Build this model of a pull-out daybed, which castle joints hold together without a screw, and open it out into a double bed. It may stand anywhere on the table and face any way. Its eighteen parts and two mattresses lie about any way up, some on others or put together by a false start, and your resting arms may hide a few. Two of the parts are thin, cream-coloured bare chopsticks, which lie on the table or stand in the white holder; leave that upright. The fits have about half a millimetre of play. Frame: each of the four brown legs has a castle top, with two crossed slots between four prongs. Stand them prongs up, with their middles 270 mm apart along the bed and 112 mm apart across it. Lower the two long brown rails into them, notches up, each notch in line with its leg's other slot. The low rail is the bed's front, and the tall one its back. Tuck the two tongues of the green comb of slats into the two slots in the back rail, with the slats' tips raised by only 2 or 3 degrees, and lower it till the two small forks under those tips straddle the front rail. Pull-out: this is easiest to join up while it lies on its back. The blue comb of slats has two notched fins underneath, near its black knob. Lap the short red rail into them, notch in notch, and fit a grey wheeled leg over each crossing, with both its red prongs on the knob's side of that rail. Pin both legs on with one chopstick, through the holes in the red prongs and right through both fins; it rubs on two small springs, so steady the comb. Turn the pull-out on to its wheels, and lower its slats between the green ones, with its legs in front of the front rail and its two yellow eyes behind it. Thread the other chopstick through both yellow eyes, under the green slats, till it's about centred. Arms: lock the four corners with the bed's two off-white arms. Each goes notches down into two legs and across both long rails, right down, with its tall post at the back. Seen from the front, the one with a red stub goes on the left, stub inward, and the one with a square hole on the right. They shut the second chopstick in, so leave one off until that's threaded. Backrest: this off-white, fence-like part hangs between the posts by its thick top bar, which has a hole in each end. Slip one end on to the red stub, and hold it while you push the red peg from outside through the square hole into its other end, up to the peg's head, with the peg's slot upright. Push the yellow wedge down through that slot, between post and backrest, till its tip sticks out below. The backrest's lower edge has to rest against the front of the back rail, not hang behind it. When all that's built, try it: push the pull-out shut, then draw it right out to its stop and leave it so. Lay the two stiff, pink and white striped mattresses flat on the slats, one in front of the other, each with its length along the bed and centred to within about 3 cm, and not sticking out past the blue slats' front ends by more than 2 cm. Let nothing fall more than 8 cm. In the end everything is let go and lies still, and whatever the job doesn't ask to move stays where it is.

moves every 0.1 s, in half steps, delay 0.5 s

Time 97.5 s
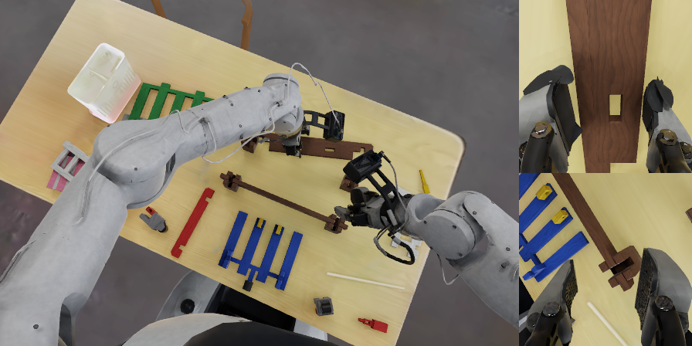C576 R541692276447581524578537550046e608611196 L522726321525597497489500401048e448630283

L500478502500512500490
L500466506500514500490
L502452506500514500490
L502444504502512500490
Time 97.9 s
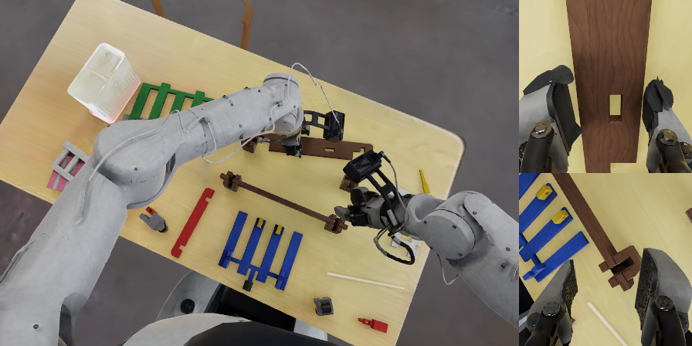C576 R541692276447581524578537550046e608611196 L522726321525597497488500401048e448630283

L504452504502506500490
L504462504500504498490
L502480502
L500490502
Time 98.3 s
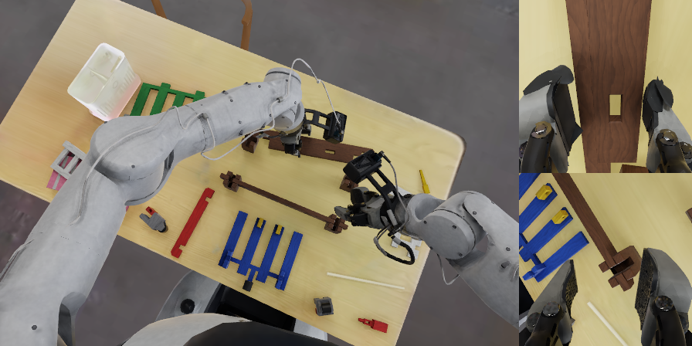C576 R541692276447581524578537550046e608611196 L522721321524597494478499402048e447627284

L502496500
L502496500
L502496502
L502496502
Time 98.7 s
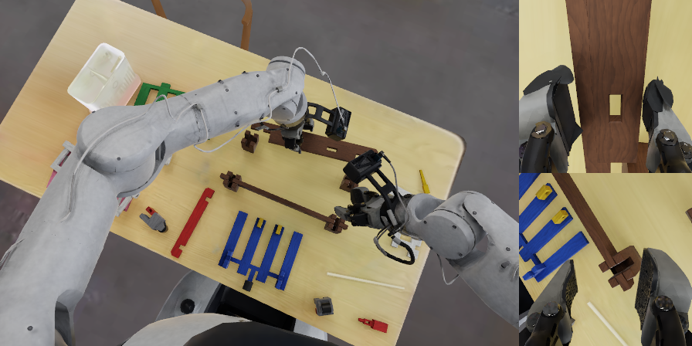C576 R541692276447581524578537550046e608611196 L522714321524597493475499403048e445624286

L502496502
L502496502
L502496502
L502496502
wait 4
R498488502506492492474 L500482500
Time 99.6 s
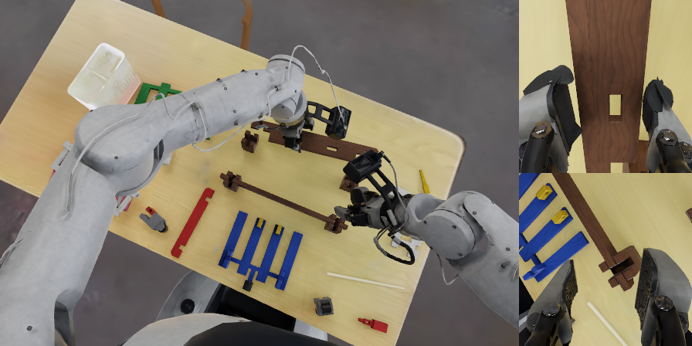C576 R541692276447581524578537550046e608611196 L522714321524597493475499403048e445624286

R496478502511484483474 L500464500
R490454502521466469482 L502424502
R486436505528454459500 L502396500
R480420507532446452500 L504372504
R482418507534444448500 L504368502
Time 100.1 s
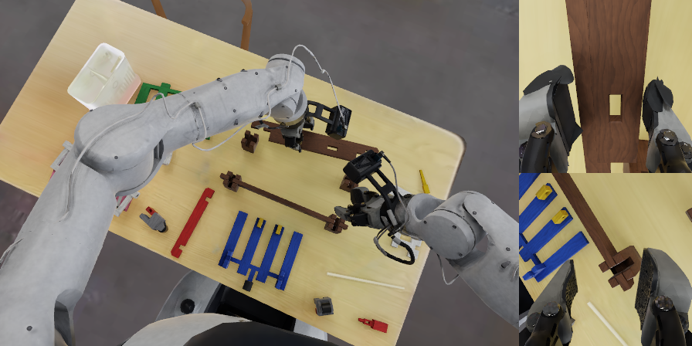C576 R541692276448582524578534552038e608610196 L522713321524597493475499403048e444622287

R482416507535442446500 L502366504
R480418505535442446500 L502368502
R480418505536442448500 L501388488494496490490e474460505
R480418507536442448500 L501408474483494483490
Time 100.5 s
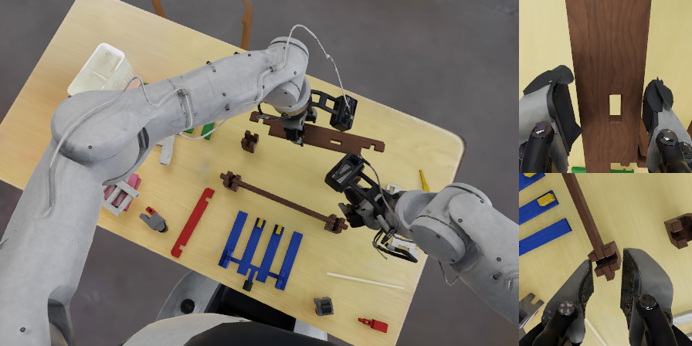C576 R539682276465590526564503577021e607603199 L522695321524597492475498403048e440615290

R482416507535444446500 L494448448465488472490
R482416505535444446500 L493474428452484462490
R482420507534444448500 L486496415444482457490
R482424509534446448500 L486504409440480455490
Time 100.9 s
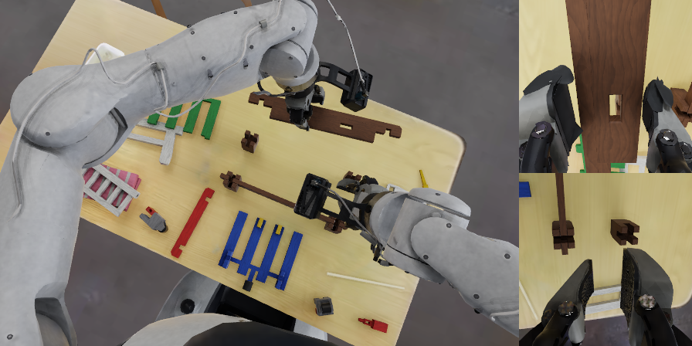C576 R536666277486591538522465591021e604591204 L523669320527596491476497403048e433606292

R485448515526458461500e490482502 L486506411442480457490
R489472519519470471500e494498506 L486508413444482459490
R495498520509486486500 L489506432459488470490
R497514516502494496500 L490508452471492481490
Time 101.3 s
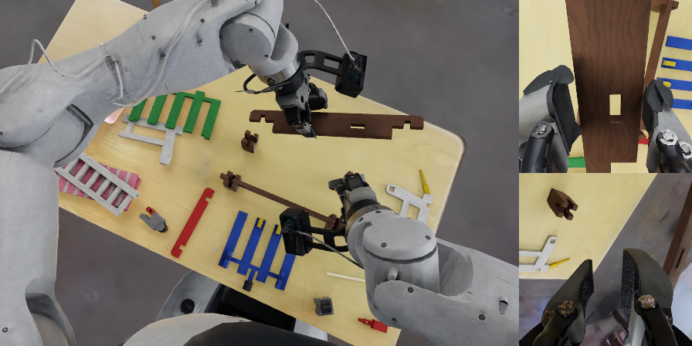C576 R533650279500582557468446578021e600581205 L522661307552579467482472406048e420609290

R500512510 L497502476485496489490e485526485
R504504504 L498504490e496518492
hold
hold
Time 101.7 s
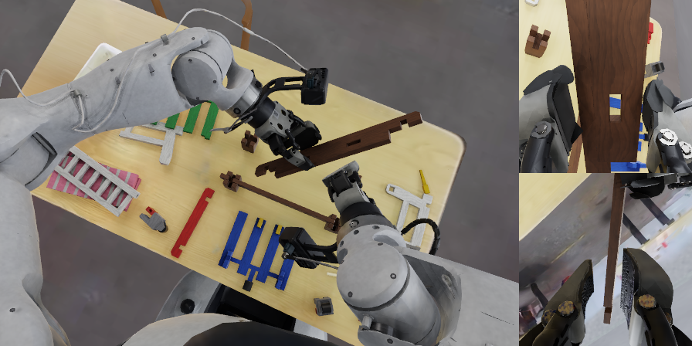C576 R530644282502572569440445559021e598578206 L520661290576543451481443420048e405620285

hold
hold
hold
hold
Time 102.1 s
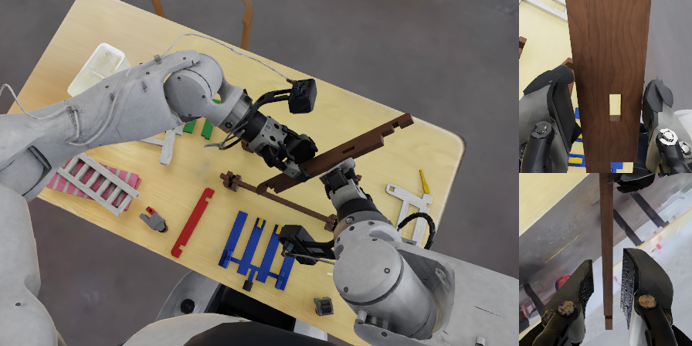C576 R530645283502572569440446559021e598579207 L520661288578538451480440422048e402623282

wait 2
R500506506
R501514512
R501526522
R499532528
R499532526
R497528520
R497520514
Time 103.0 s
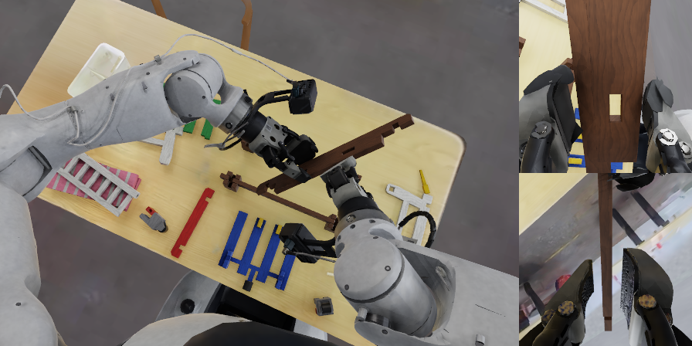C576 R531646285502572569440446559021e598580208 L520661288578538450480440422048e402623282

R498512508
R498506502
hold
R498502500500498500480
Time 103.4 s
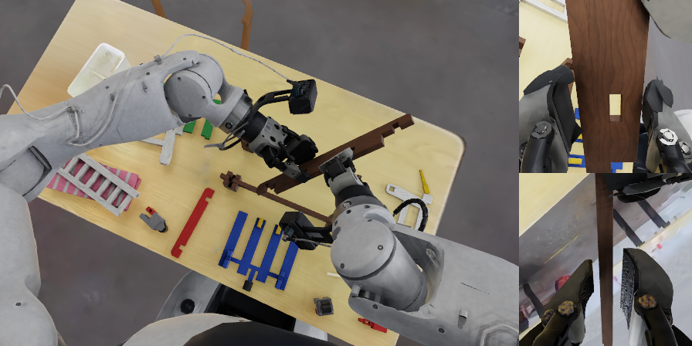C576 R531651290502572569440446559021e597582211 L520661288578538450480440422048e402623282

R498500500500498500480
R498500500500500500490
R498500498500500500490
R498500498500500500490
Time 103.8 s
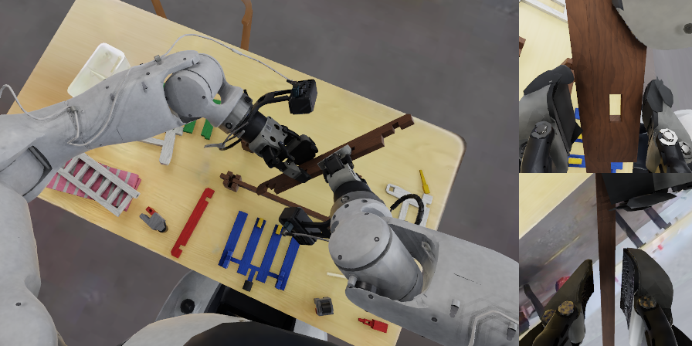C576 R531653291502572569440446559021e597584212 L520661288578538450480440422048e402623282

hold
hold
hold
hold
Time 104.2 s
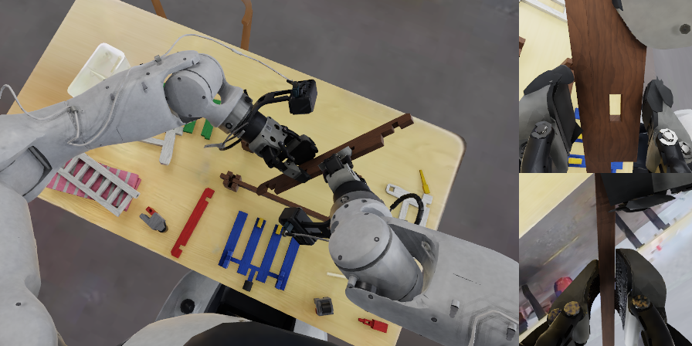C576 R531653291502572569440446558011e597584212 L520661288578538450480440422048e402623282

L500500500500500500514
L500500500500500500511
L500500500500500500509
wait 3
L494496504
L486494509
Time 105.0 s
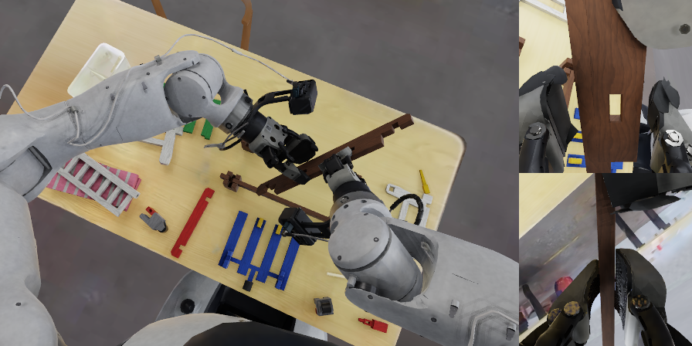C576 R531653291502572569440446558011e597584212 L520661288578538450480440422057e402623282

L471488519
L461482528
L465482530
L471486523
L485494513
L494498508e498508496
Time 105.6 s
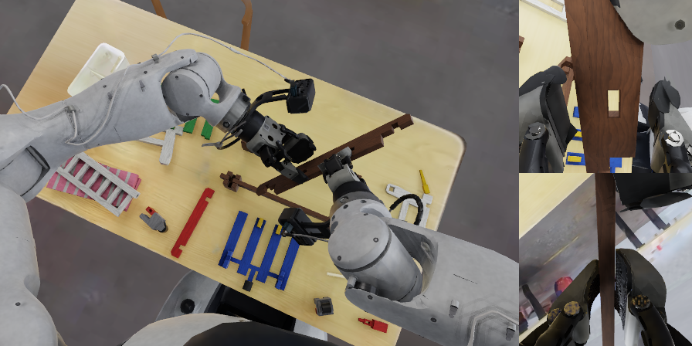C576 R531653291502572569440446558011e597584212 L518660289578537449479440423057e401622282

Le502510498
hold
L498504502
L498504502
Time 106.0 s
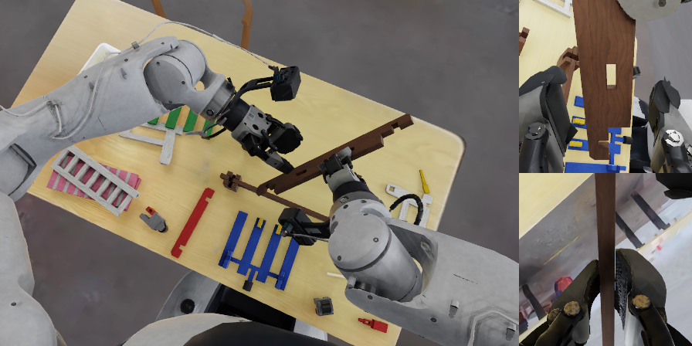C576 R531653291502572569440446558011e597584212 L512657293578538450479440423057e398621281

hold
hold
hold
R500516506492508506490 L488510503508492498540
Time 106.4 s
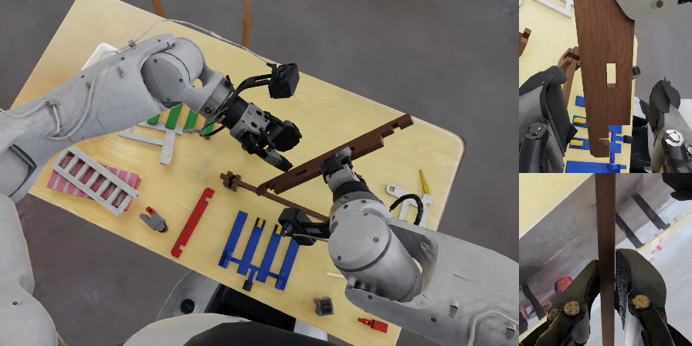C576 R531653291502572569440446558011e596584213 L512657293578538450479440422057e397621280

R498530510487518513490 L476520501516486493540
R499556522475534525490 L448536496527472487540
R495578528464546534490 L430550495537462482531
R498592534458554538490 L413560488541456480520
R496596536458558540490 L413562482543454478509
R496600536456560540490 L413564480543456478500
R494600536454558542490 L415566478539458480500
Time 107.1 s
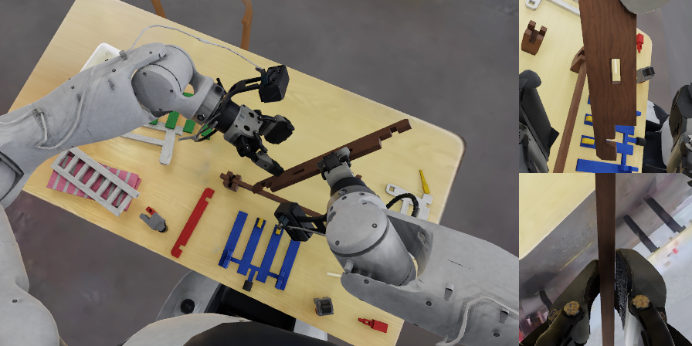C576 R530659292502579561453447571011e594587217 L508660295585539465486453413100e388620274

R496596534458554538490 L437552479525470487500
R498592532462550534490 L457540480514482491500
R497578522475534523490 L482516493508490496500
R501566514485522515490 L492512494
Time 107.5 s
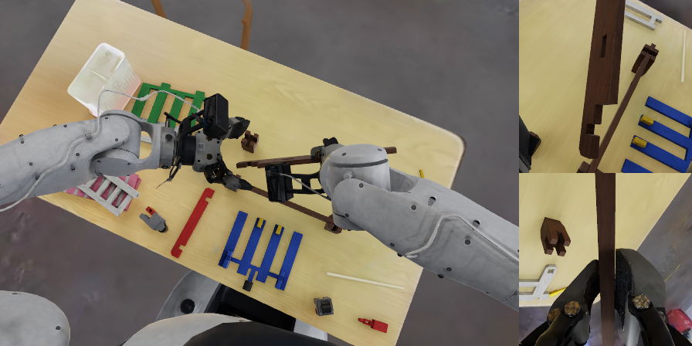C576 R529678298496594533500467594011e587597226 L491671297596528509513486402119e372615260

R500542504492510508490
R502526502
R500512500
R502506498
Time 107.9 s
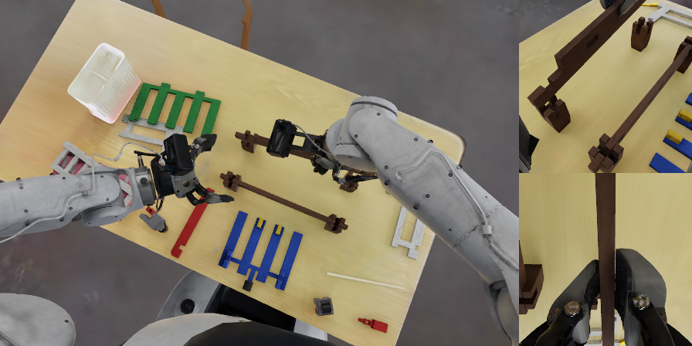C576 R528695304481597512536496593011e580609232 L481679294594518528529498404119e368613255

hold
hold
hold
R504502500
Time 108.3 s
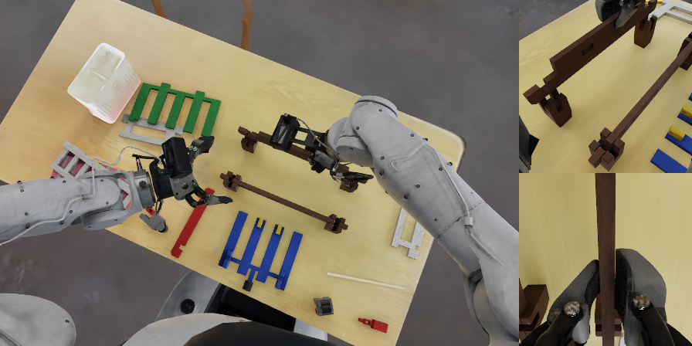C576 R527701305477597510540500591011e577614233 L481679294594518528529499404119e368613255

R504504500
R504506500498500498490
R504510498
R500510500
R500510498
R500508500
R500508500
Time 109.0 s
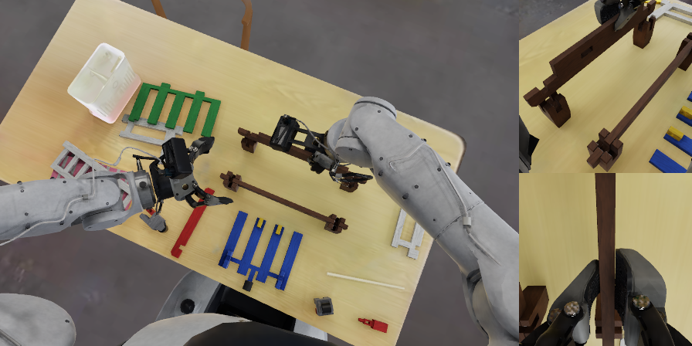C576 R528701305478597509540500592011e577614233 L481679294594518528529499404119e368613255

R500508500
R500506500
R502504500
hold
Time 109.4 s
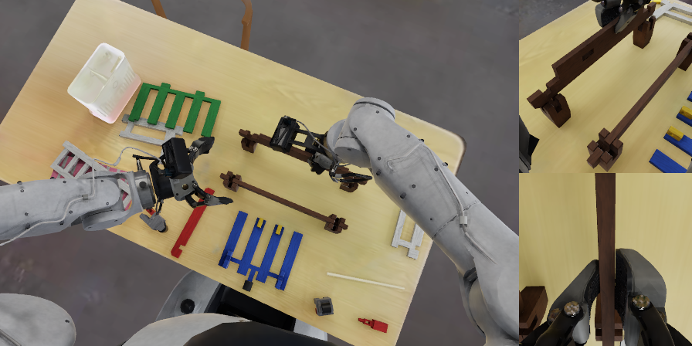C576 R528703305478597509540501591011e576615233 L481679294594518528529499404119e368613255

hold
hold
R500504500
R500508500
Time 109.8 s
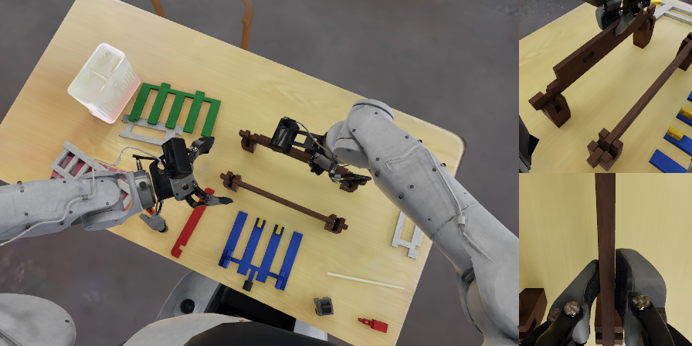C576 R528704305478597509540501591011e576616233 L481679294594518528529499404119e368613255

R500514500
R498518500
R498518500
R498516500
R500512500
R500508500
hold
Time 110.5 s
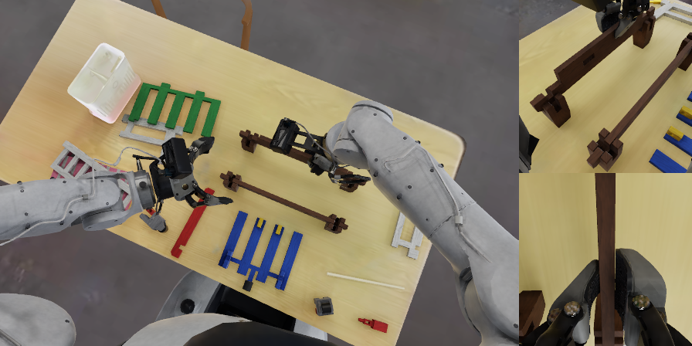C576 R528707305478597509540501591011e575617234 L481679294594518528529499404119e368613255

hold
hold
hold
hold
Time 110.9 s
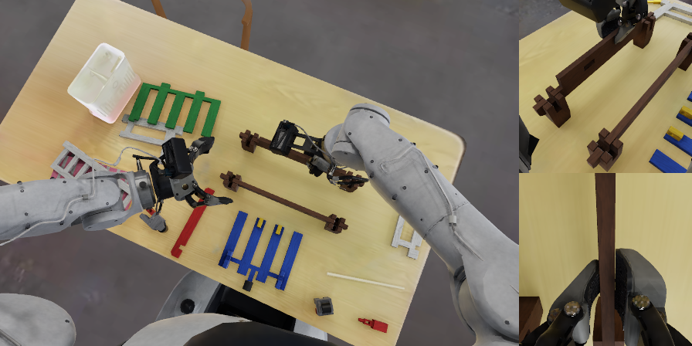C576 R527709305478597509540501591011e574618234 L481679294594518528529499404119e368613255

R500500498
R500500496
R500500496
R500500496
R500500496
R500500496
R500500496
hold
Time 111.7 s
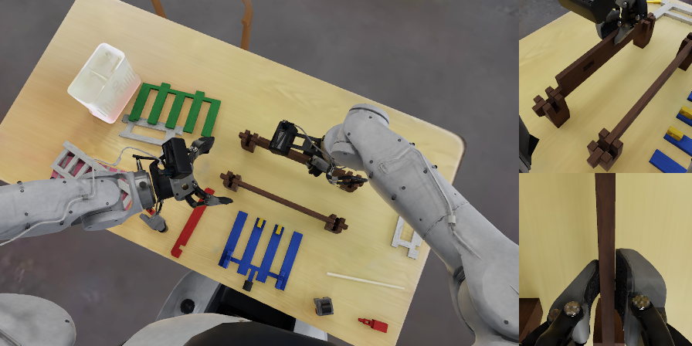C576 R527709305478597509541501591011e574618234 L481679294594518528529499404119e368613255

hold
R502500500
hold
hold
hold
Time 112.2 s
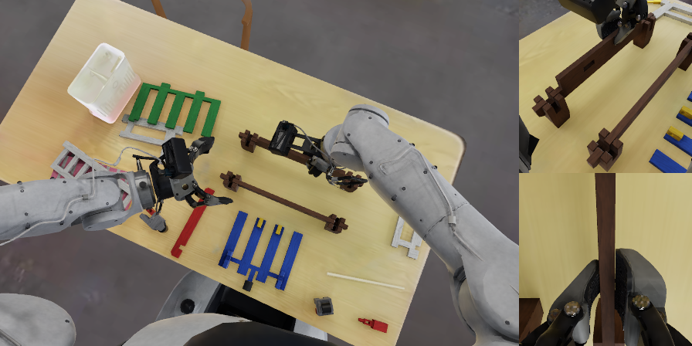C576 R527709305478597509540500591011e575618234 L481679294594518528529499404119e368613255

hold
hold
hold
R500500500500500500514
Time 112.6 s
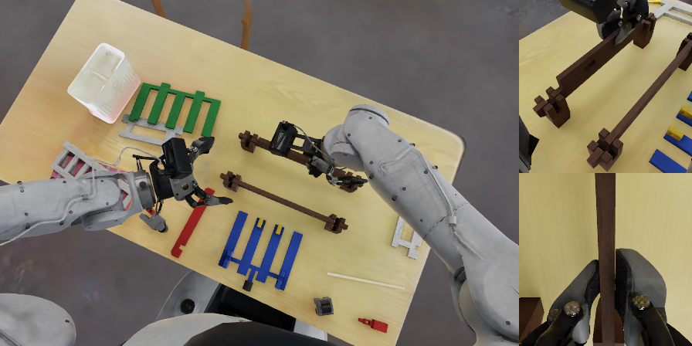C576 R527709304478597509540501592011e575618234 L481679294594518528529499404119e368613255

R500500500500500500510
R500500500500500500508
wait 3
R500492502
R502484500
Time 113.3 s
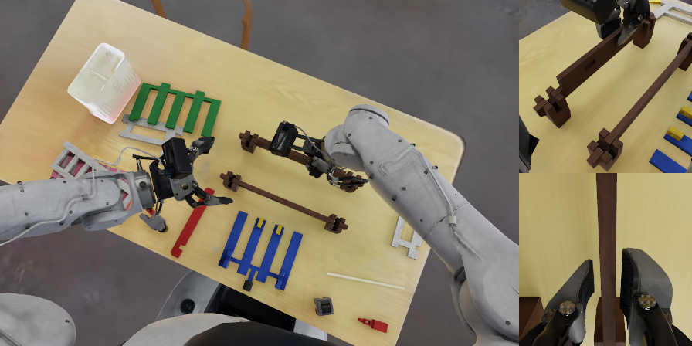C576 R528709304478597509540501592020e575618234 L481679294594518528529499404119e368613255

R508464498
R512448497
R512450501
R508460502
R504480502
R502490502
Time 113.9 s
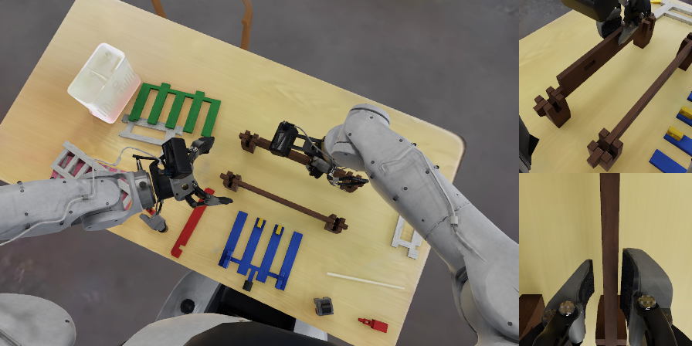C576 R528707303478597508540502592020e576617233 L481679294594518528529499404119e368613255

hold
hold
hold
hold
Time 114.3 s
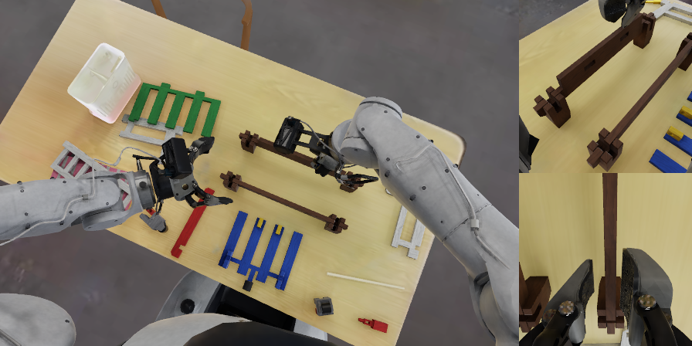C576 R530699303478597508540501592020e579613232 L481679294594518528529499404119e368613255

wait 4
L491510514492494506460
L481518531487488513460
L461534560475474527460
L446544583464464536460
L438548595460458542460
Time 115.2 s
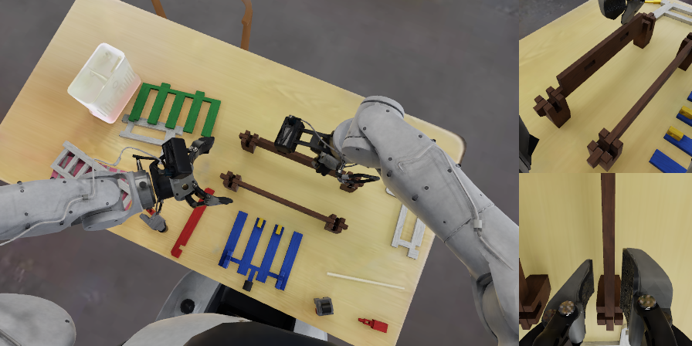C576 R530699303478597509540501592020e579613232 L481679294594518528529499404119e368612255

L437548599460456544470
L439546601460456542485
L437548607460456542495
L437548609458456542500
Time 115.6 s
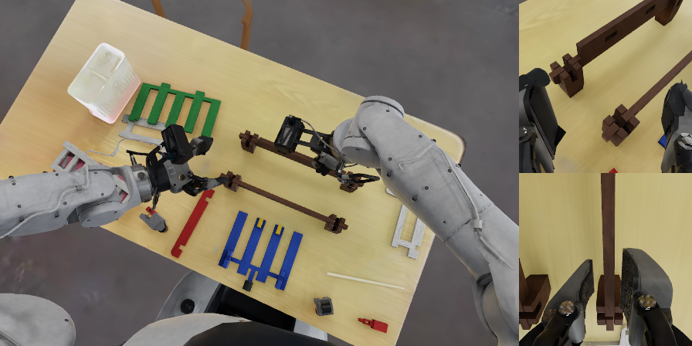C576 R530699303478597509540501592020e579613232 L471689307579547540551486415056e368610255

L439546611458454542500
L443542607462456540500e591576568
L447542603464458538500e614566575
L462532576471466527500
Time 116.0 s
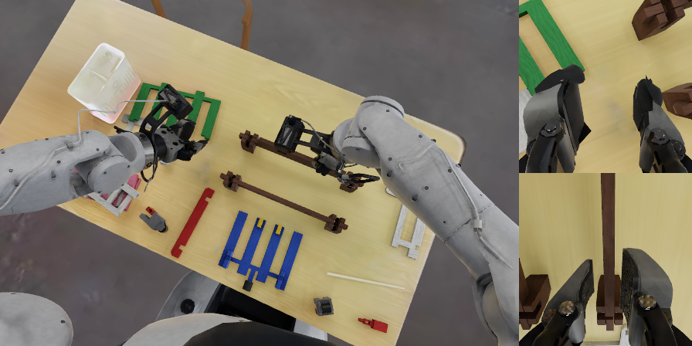C576 R530699303478597509540501592020e579613232 L458701323549578540577484438034e372613259

L475518555481476519500
L487508529492488508500
L497502512
hold
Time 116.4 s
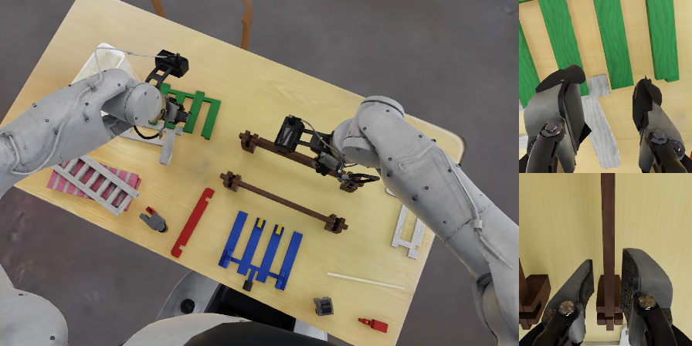C576 R530699303478597509540501592020e579613232 L445712342511597522594497467034e385625270

hold
hold
hold
hold
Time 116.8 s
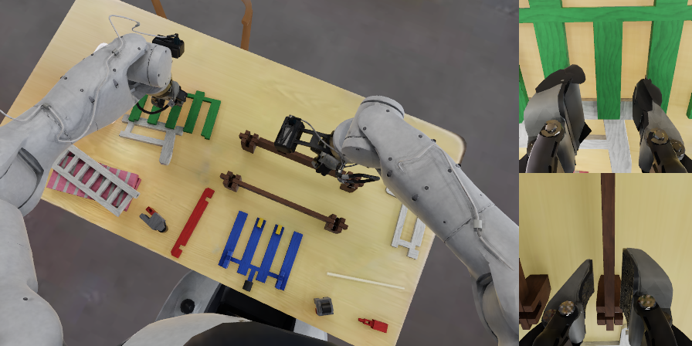C576 R530699303478597509540501592020e579613232 L441714349501599515597502477034e397629277

hold
L502508502
L502516504
L500530504
L500540504
L498542502
L498538500
L496526500
L498516498
